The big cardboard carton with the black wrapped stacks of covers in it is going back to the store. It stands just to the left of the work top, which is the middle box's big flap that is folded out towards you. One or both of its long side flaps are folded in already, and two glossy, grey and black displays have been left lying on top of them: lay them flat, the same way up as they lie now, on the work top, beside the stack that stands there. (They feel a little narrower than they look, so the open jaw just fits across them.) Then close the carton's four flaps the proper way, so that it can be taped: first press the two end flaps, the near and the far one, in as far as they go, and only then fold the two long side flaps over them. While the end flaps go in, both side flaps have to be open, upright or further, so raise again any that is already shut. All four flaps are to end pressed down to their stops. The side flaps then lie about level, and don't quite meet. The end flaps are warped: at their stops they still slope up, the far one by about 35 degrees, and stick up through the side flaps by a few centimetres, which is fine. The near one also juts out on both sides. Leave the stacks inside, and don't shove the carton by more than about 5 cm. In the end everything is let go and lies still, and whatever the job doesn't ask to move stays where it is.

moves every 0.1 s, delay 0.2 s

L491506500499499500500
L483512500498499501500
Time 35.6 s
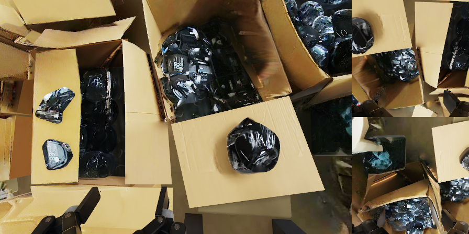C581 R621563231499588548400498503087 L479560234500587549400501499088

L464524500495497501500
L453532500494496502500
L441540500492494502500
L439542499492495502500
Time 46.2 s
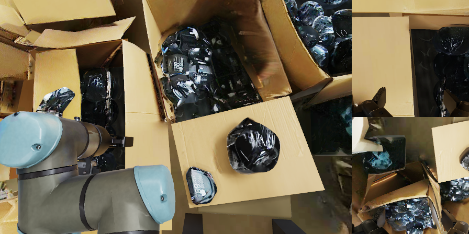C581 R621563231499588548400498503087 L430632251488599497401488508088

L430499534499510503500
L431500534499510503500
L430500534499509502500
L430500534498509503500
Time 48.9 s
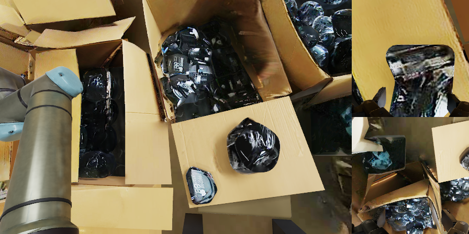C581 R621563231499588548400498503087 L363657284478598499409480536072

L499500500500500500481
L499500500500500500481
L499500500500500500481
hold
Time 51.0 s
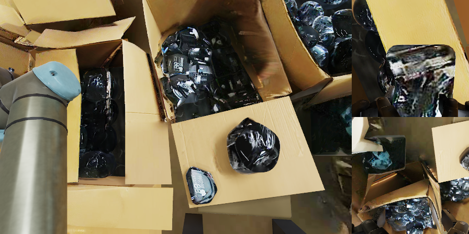C581 R621563231499588548400498503087 L385639278481598498407483533064

L577499484501498497490
L577499484501498496490
L577499484501497496490
L577498484501497496490
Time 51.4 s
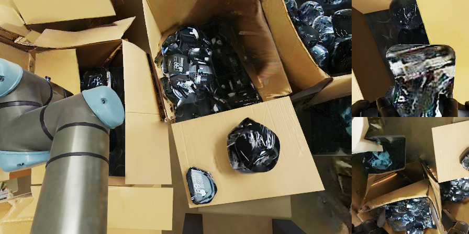C581 R621563231499588548400498503087 L412639271485599498406487530064

L577499484501497497490
L577499483501497497490
L577499483501497497490
L577499483501497496490
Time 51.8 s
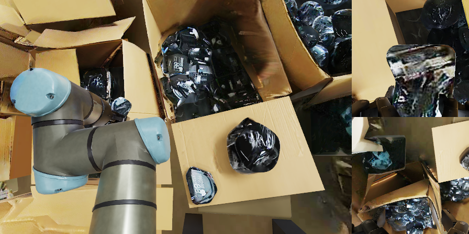C581 R621563231499588548400498503087 L440639264490599498404490527064

L576500484501498496490
L577500484501498496490
L577499483501497497490
L577499483501497497490
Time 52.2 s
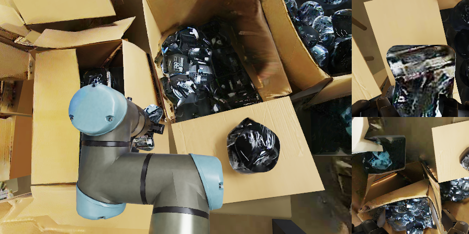C581 R621563231499588548400498503087 L467639257494600499403495524064

L574501483501497497490
L572503484501498497490
L552516488500498497490
L533529493
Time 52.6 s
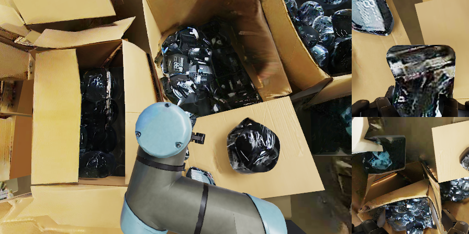C581 R621563231499588548400498503087 L494639250498600500402498520064

L512535497
L506532498
L501524499
L501519499
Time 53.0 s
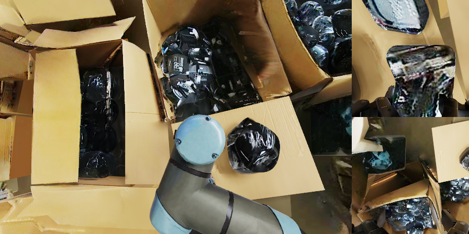C581 R621563231499588548400498503087 L502650249500600500402500519064

L501509499
L500504499
L500502498
L500502498
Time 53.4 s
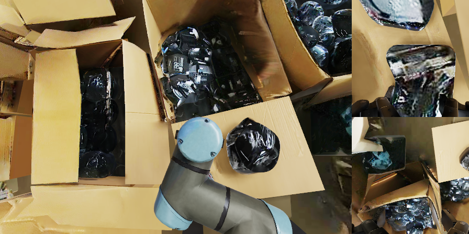C581 R621563231499588548400498503087 L502654249500600500402500519064

L500502498
L500501498
L500501498
L500501498
L500502498500500500524
L500502498500500500524
L500502498500500500524
L501500499500500500516
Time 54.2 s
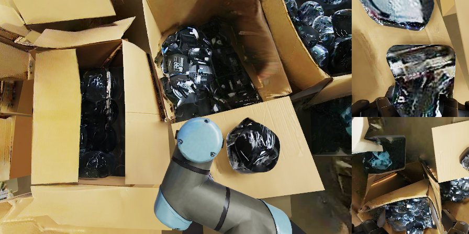C581 R621563231499588548400498503087 L502654249500600500402500519072

L501490499
L501480500
L499460502
L497449503500501500500
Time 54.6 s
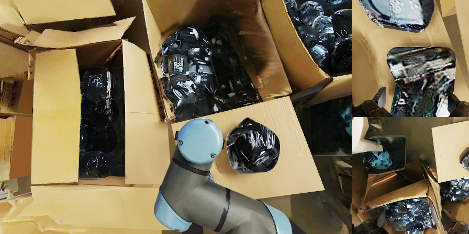C581 R621563231499588548400498503087 L502651248500600500402500519088

L484453510499505503495
L472466517497509505495
L454488528495515508486
L444500533494518509491
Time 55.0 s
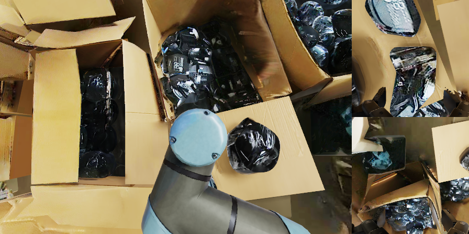C581 R621563231499588548400498503087 L498636251496600498403497524083

L437510537494520511483
L437509537494520511491
L437509538494520511483
L437509537494520511491
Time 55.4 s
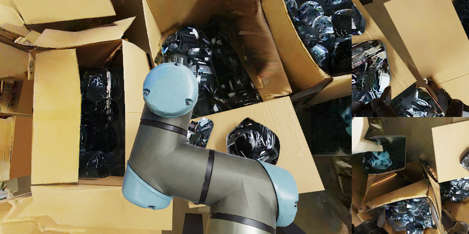C581 R621563231499588548400498503087 L477637265482598494413487547066

L437510537494520511483
L437510537494520511491
L437509538494520511483
L437509538494520511490
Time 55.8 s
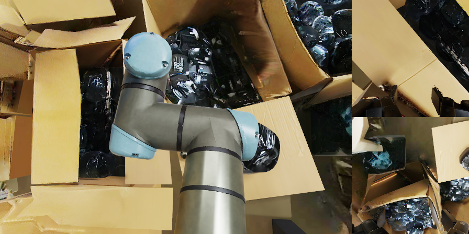C581 R621563231499588548400498503087 L454641279467594493430480569048

L438509538494520511482
L437510538494520510490
L437509538494520510483
L437509538494521511491
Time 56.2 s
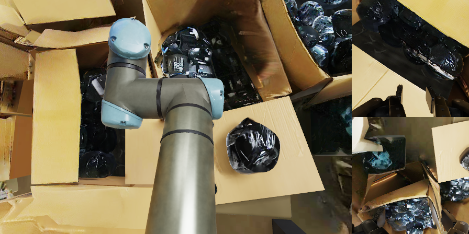C581 R621563231499588548400498503087 L432644294453588497453478585030

L438509538494521511483
L438510538494520511491
L438510538494519511483
L438510537494519511491
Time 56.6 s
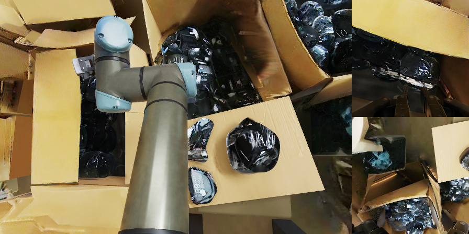C581 R621563231499588548400498503087 L409648308441581505480480596013

L448517529495516509487
L457523522496512506495
L472535510498506503500
L478541504499503502500
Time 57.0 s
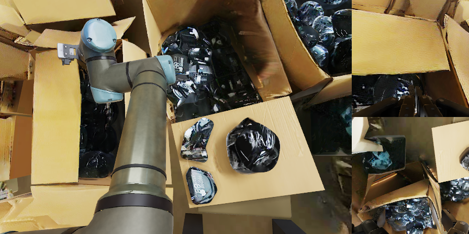C581 R621563231499588548400498503087 L390654320434574513502484599001

L481540498
L477533498
L477523498
L480520498
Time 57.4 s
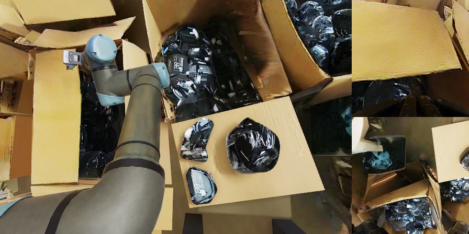C581 R621563231499588548400498503087 L382667321433573514505485599000

L489510499
L495504500
L500500500
hold
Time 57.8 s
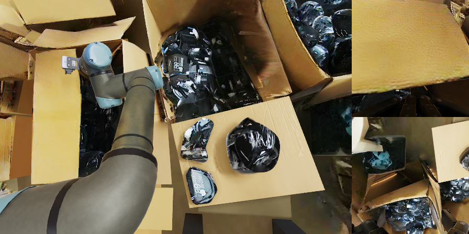C581 R621563231499588548400498503087 L377672321433573514505486599000

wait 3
L501490502
L502479504500500499500
L503465504
L502459503
L497452501
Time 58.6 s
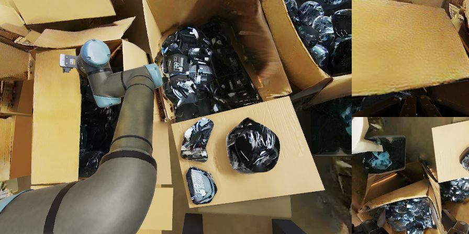C581 R621563231499588548400498503087 L378666321433573514505486599000

L492449500
L485446499
L480446498
L473448497
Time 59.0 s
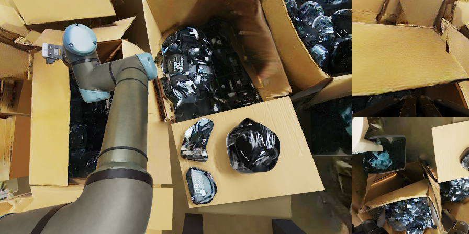C581 R621563231499588548400498503087 L376649321434573514505486599000

L469450497
L463455496
L459458495
L453466490
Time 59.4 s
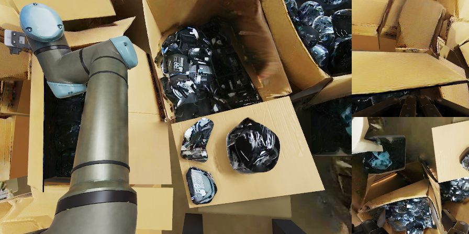C581 R621563231499588548400498503087 L365632321433573514505486599000

L449474486
L445487481
L443493479
L443504477
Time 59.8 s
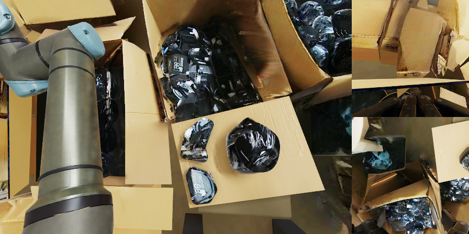C581 R621563231499588548400498503087 L347621317433573514505485599000

L443509476
L448519476
L451524477
L464523483
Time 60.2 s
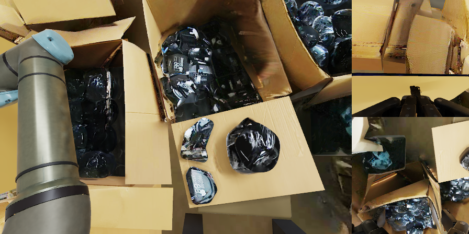C581 R621563231499588548400498503087 L326624309433573514505485599000

L474517488
L489508494
L495503497
hold
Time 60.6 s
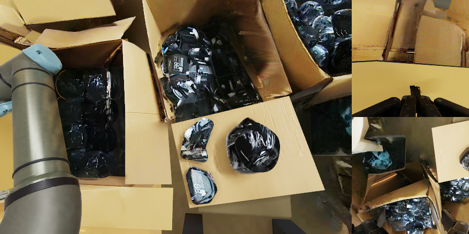C581 R621563231499588548400498503087 L315631304433573514505485599000

hold
L508498505
L517496509
L533493520501500500500
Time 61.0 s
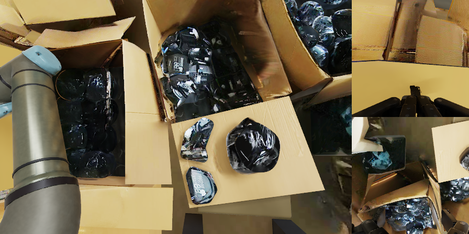C581 R621563231499588548400498503087 L316631304433573514505485599000

L542491526502499500500
L541496538507499498500
L533501545512498497500
L524507552517498496500
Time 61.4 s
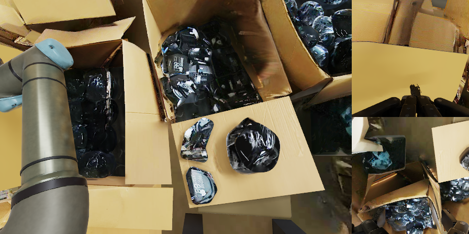C581 R621563231499588548400498503087 L329629313434573516504483598000

L521511554518497496500
L519512555518497495500
L519511555518498495500
L518511551517498496500
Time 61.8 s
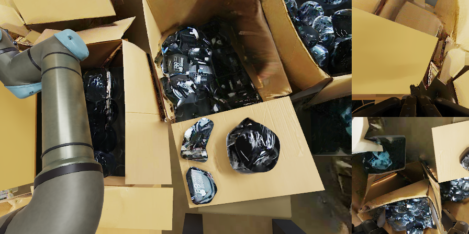C581 R621563231499588548400498503087 L338632332438572530499462592000

L517511547517498496500
L510513526511498497500
L504514507507499498500
L499513490
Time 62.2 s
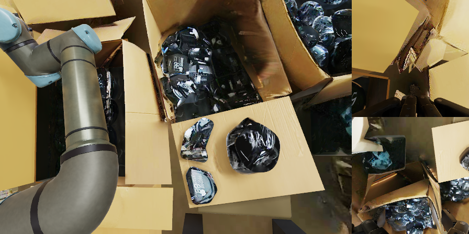C581 R621563231499588548400498503087 L344636348441568543495444583000

L497509487
L497504487
L497503489
L499501494
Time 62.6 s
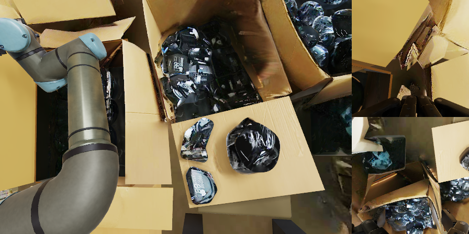C581 R621563231499588548400498503087 L344641344441568543494443582000

L499499497
hold
hold
hold
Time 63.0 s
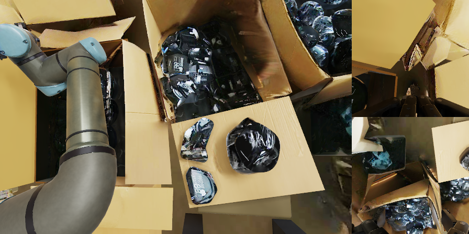C581 R621563231499588548400498503087 L343641342441568544494442582000

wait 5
L499501506
L498502512
L498503511
L500504505
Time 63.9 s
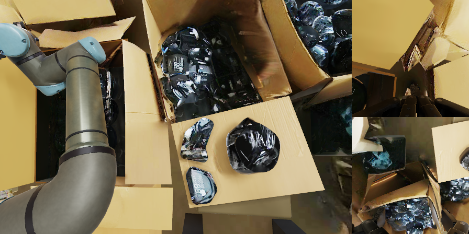C581 R621563231499588548400498503087 L343640344441568544494442581000

L500503500
L500502500
L500502500
hold
hold
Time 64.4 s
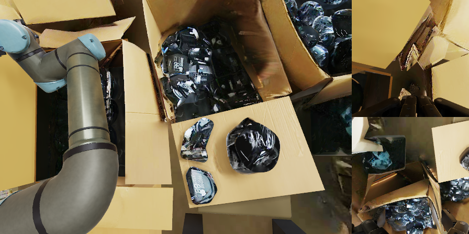C581 R621563231499588548400498503087 L343641345441568544494442581000

hold
L500501500
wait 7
L500506501
L500506501
L500506501
hold
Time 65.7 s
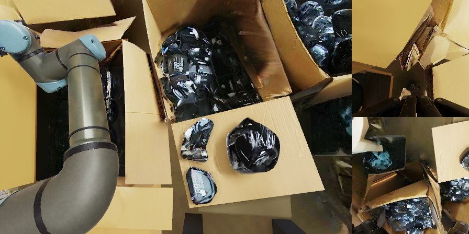C581 R621563231499588548400498503087 L343643346441568544494442581000

L501501498
L501501495
L501502493
L501502492
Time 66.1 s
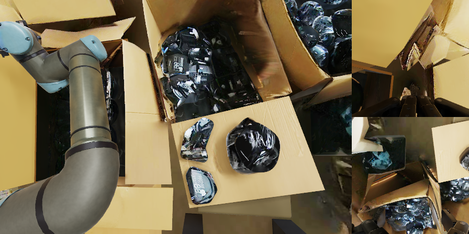C581 R621563231499588548400498503087 L343642345441568544494442581000

L501502492
L501503491
L501503494
L501503494
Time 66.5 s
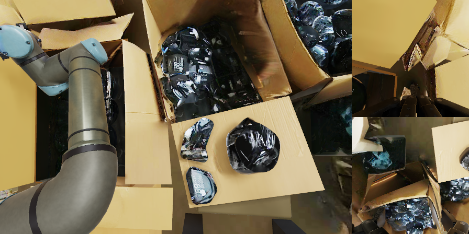C581 R621563231499588548400498503087 L343642343441567544494442581000

L501503495
L501504494
L500504495
L500504494
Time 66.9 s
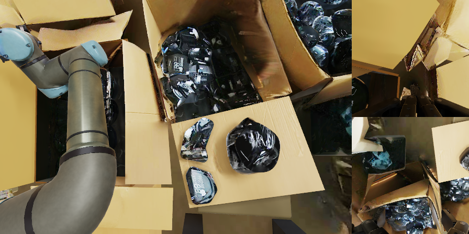C581 R621563231499588548400498503087 L343642341441567544494442581000

L500504494
L500505494
L500505495
L500505496
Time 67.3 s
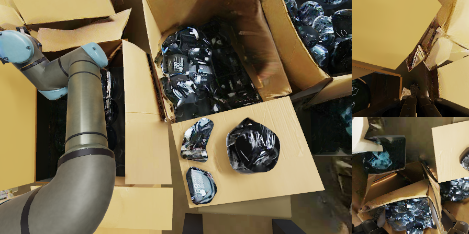C581 R621563231499588548400498503087 L343643340441567544494442581000

L500505495
L500505495
L500505495
L500504496
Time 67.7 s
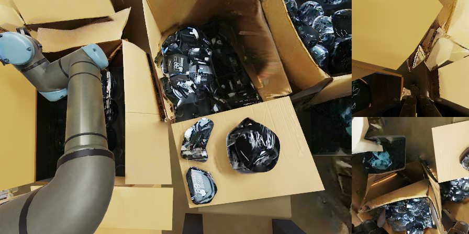C581 R621563231499588548400498503087 L343643339441567544494442581000

L500504496
L500505496
L500505496
L500505496
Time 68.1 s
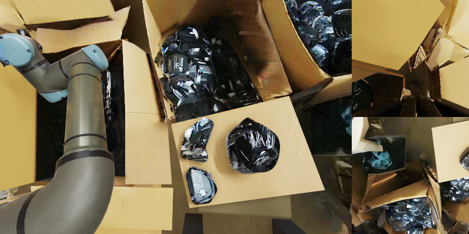C581 R621563231499588548400498503087 L343643338441567544494442581000

L500505495
L500505496
L500504496
L500504498
